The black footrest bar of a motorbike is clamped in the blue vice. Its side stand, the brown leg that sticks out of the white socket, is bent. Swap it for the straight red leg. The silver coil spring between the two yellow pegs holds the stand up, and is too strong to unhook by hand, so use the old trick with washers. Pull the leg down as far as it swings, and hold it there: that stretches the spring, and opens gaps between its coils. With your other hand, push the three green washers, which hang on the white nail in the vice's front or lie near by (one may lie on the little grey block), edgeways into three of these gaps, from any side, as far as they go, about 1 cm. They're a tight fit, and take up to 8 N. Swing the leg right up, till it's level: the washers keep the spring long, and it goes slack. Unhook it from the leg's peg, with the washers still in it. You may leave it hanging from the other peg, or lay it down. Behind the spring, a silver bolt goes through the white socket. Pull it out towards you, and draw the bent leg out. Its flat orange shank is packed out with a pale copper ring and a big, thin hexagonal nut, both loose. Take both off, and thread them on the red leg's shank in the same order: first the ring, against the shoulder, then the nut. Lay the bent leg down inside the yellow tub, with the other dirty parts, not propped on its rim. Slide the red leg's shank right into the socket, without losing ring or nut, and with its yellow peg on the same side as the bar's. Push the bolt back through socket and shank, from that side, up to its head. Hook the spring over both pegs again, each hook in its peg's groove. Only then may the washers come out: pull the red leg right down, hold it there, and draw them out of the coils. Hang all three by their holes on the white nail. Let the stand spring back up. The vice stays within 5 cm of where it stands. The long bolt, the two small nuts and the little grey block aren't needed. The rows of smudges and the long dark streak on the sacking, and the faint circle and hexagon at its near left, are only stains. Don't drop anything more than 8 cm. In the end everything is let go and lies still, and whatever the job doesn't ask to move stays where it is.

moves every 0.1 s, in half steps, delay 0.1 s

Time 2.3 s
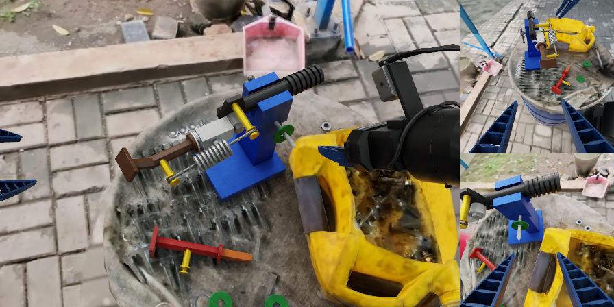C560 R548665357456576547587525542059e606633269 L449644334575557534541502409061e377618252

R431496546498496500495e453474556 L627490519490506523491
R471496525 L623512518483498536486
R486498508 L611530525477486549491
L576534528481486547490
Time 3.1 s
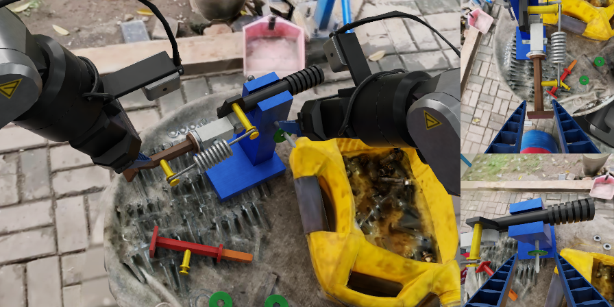C560 R536665365454577544586526544052e597629280 L480652343539589523551500414037e406610291

L496500501
hold
hold
R491528502 L504522503494502509500
R481556505 L507544505490502521500
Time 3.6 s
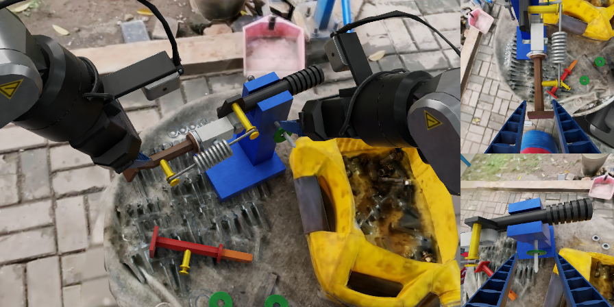C560 R536665365455577545586525544052e598629280 L480653344538590523551500414037e407609291

R480562500 L513558504487502524500
R484546499 L515556505485500524500e564484528
R492522501 L511542504491500517494e542478516
R496510497 L507524505499502508494
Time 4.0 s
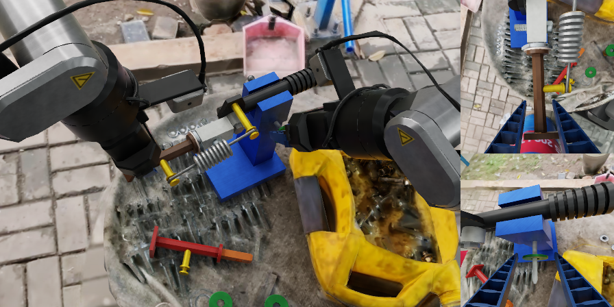C560 R533674366455577545586526544052e596633280 L482664344524596514551500414036e416608296

R498502500498500502473 L502512502500500502466
R498500500498500502473 L502506500500500500469
R498500500500500500484 L502502500500500500483
R498498500500500500489 L502502500500500500486
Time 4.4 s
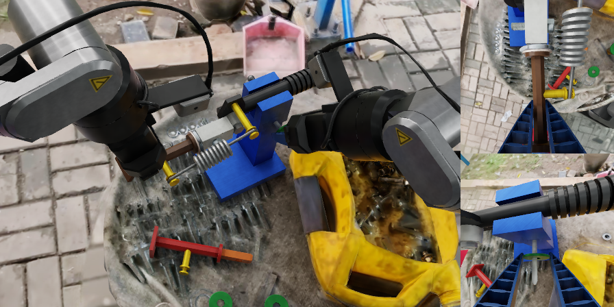C560 R533675366454578544586526543037e596633280 L482666345522596514550500414016e418607297

R498498500500500500489 L500502500500500500486
R500500500500500500489 L500502500500500500486
R510494479 L504522501506500487490
R522486457 L506540503513500474490
R530488449 L509550504519500465490e420532461
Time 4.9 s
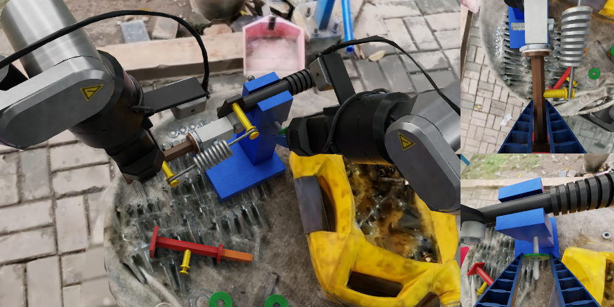C560 R534674363454577544586527543037e598633278 L482668345528595517550500414016e414609295

R530492449 L511552504519500463490e424536458
R522496455516476489490 L513550506519500465490
R515496462532454479490 L517550507519500465490
R509502461542440473490 L521548508519500465490
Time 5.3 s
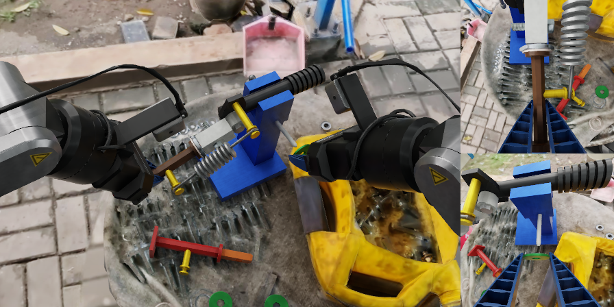C560 R539672354453576545581517555037e606631270 L485678347551581529550500413016e400617287

R505504460548430470490 L523546508519500463490
R497510461551428469490 L526544511519500463490
R492512466552428469490 L528542513517500462490
R485512469554428469490e510526465 L528534511514500468490
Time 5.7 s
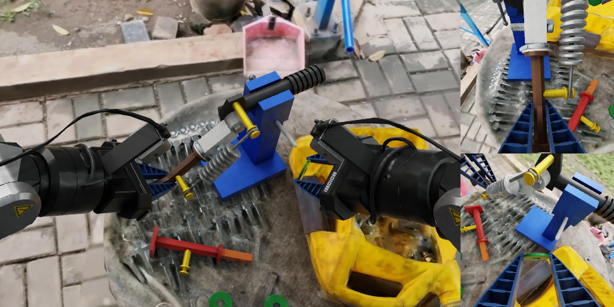C560 R538673347446571546542475587037e612632261 L490687349569561539549500413016e394629280

R483514472554430471490e505530470 L524528511511498474490
R472514475554430473490 L523522508508498477490e513578476
R471516478554430473490 L521520508508498479490e517582473
R467514482557430476490 L519516508508498479490
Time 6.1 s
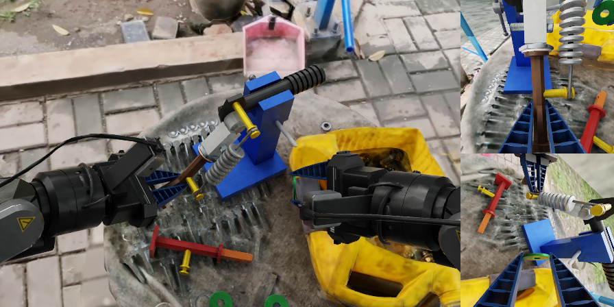C560 R534675341437565543485436576037e613636256 L494692352579544544549499413016e395643276

R466516486559432476490 L519516508508498481490
R464516487559434476490 L513510504502500488490
R459516488561434477490 L506504501
R457516492565436479490e472550509
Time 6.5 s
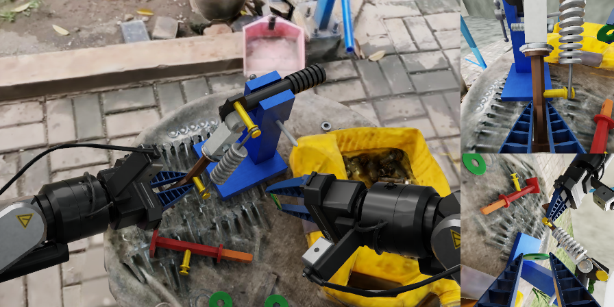C560 R527678338429560536444420522037e611643255 L497694353582534546549498413016e399655272

R454516494565438479490e468552510 L502502498
R457512500567444480490 L502502498
R457508504569450480490 L502504498
R461504511549468487490 L502504498
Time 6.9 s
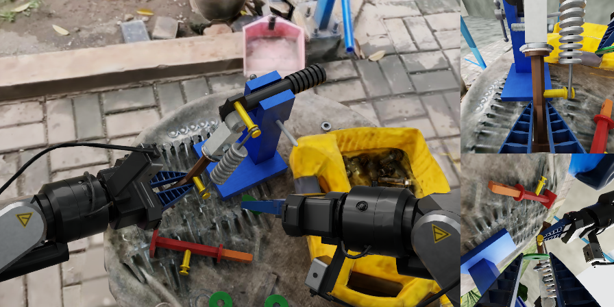C560 R519681338423556532436437456037e605651258 L497694353582534546549498413016e399655272

R464500518530482491490 L502502498
R479496514515492497490 L502502498
R491496504 L502504498
L502504498
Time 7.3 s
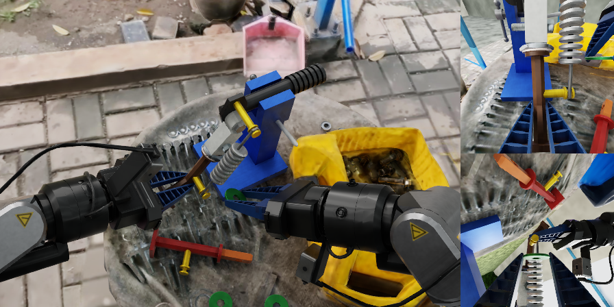C560 R513681340422553534439451438037e602654260 L497694353582533546549498413016e399655272

L502502498
L502502498
L502504498
L502504498
L502502498
L502502498
L502504498
L502504498
L502502498
L502502498
R501498508 L502504498
R499498514 L502504498
R495498515 L502502498
R490498512 L502502498
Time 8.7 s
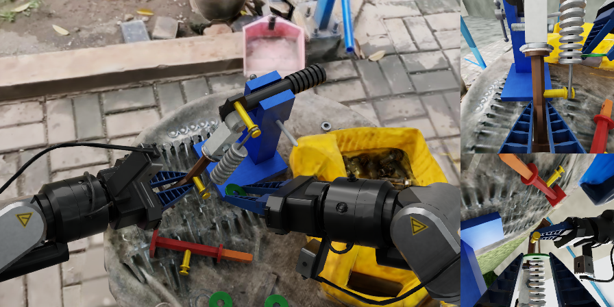C560 R513681342422553534439450438037e601654261 L497694353582533546549498413016e399655272

R488498510 L502504498
R488498510 L502504498
R487496516 L503502496
R487494516 L503502496
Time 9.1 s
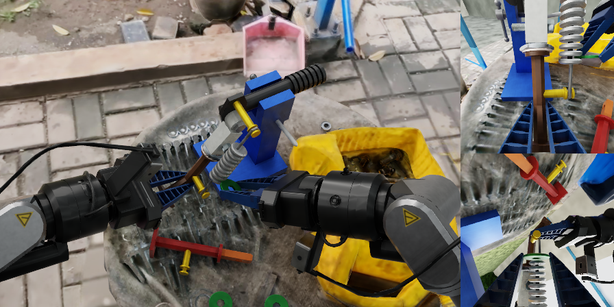C560 R511681344422553533439450438037e599654264 L497694353582533546549498413016e399655272

R492496509 L503504496
R497496504 L503504496
R497496504 L505504497
R497496504 L505504497
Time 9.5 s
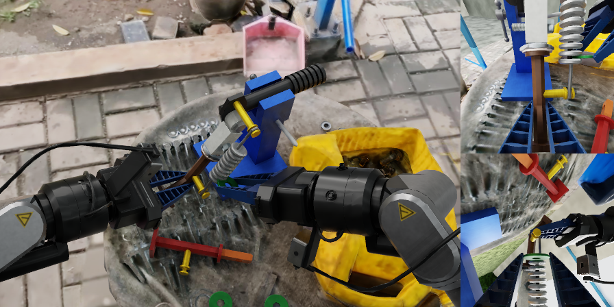C560 R510681345422554533439450438037e598654265 L497694353582533546549498413016e399655272

R497496504 L503504496
R497496504 L503502496
R497496504 L505502497
R497496504 L503504496
R497496504 L503504496
R497496504 L503504496
R497496504 L505504497
R497496504 L505504497
R497496504 L503502496
R498498502500500500514 L503502496
R500500500500500500514 L503504496
R525486486498498498510 L503504496
R550474473499498494500 L505504497
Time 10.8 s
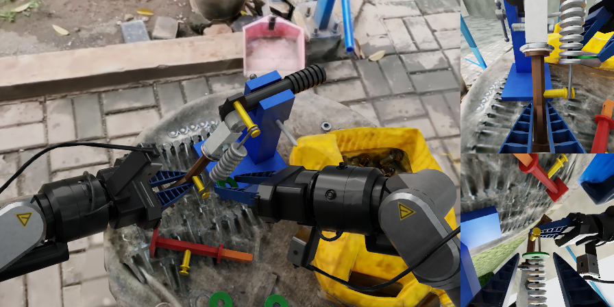C560 R511680345422554533440450438049e599653265 L497694353582533546549498413016e399655271

R549498444498480465500 L505504497
R532532412494460442500 L503502496
R500558400502446435500 L503502496
R480578399507442438500 L503504496
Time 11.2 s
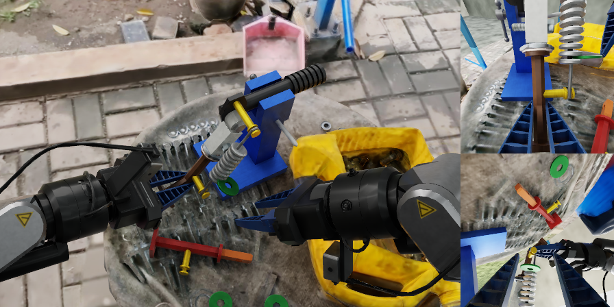C560 R518683331435574517441465427049e603645267 L497694353582533546549498413016e399655271

R470588397514446448500 L503504496
R471586401520450455500 L505502497
R481568415518464467500e488484520 L505504497
R488546435514476478500e497476518 L503504496
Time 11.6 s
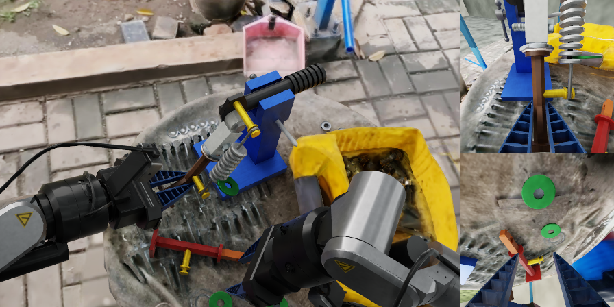C560 R514700312461592508462492408049e598643273 L497694353582533546549498413016e399655271

R503522470509490485500 L503504496
R500508488503496494500 L503504496
L503502496
L503502496
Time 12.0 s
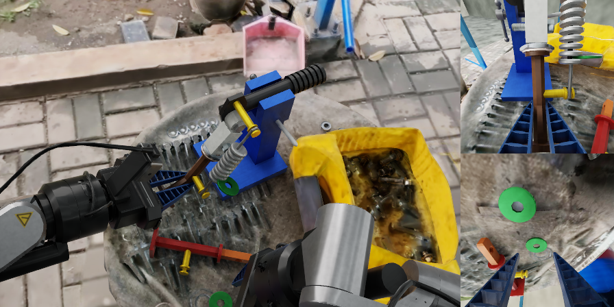C560 R513704307468594511469500405049e598641276 L497694353582533546549498413016e399655271

L503504496
L503504496
L503502496
L503502496
L503504496
L503504496
L503502496
L503502496
L503504496
R491522502 L503504496
R482542507 L503502496
R486540501 L503502496
R492526501e494494509 L503504496
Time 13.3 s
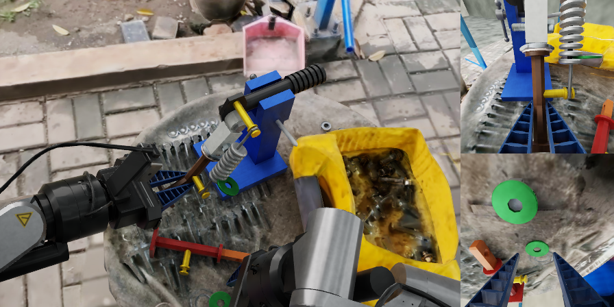C560 R511709307468594511470501405049e596643276 L497694353582533546549498413016e399655271

R498518500e501484508 L503504496
R506514503 L503502496
R506508503498502500476 L503502496
R504504503498502500476 L503504496
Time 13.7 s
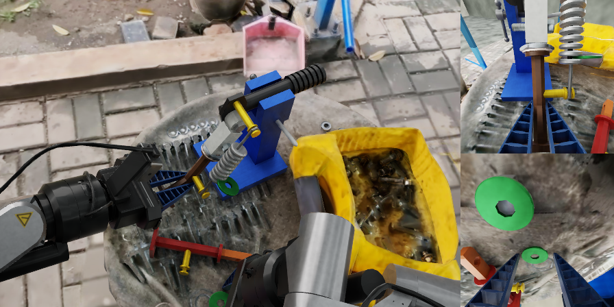C560 R510712307467594511470500405045e595642277 L497694353582533546549498413016e399655271

R504504501498502500486 L503504496
R504504501498502500489 L503502496
R504502501500502500489 L503502496
R504504501500502498489 L503504496
R506476501 L503504496
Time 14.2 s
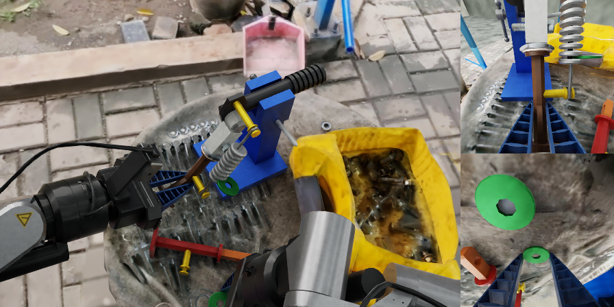C560 R510712307467594511470500405037e595642277 L497694353582533546549498413016e399655271

R506448503 L503502496
R510416532495508507490 L503502496
R520402557492512513490e521434506 L503504496
R538400578490518519490e534434492 L503504496
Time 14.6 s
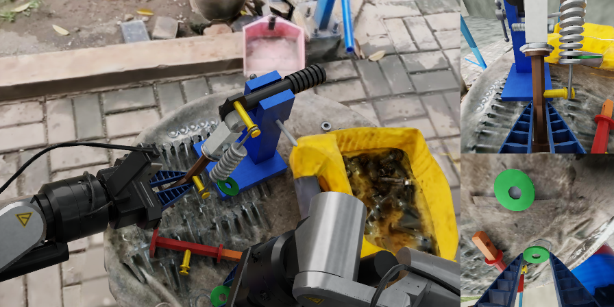C560 R511701309465593507468495406037e597637278 L497694353582533546549498413016e399655271

R548402580489522524490 L503502496
R552412585482530529490 L503502496
R548416590476534532490 L503504496
R523446594466544532490 L503504496
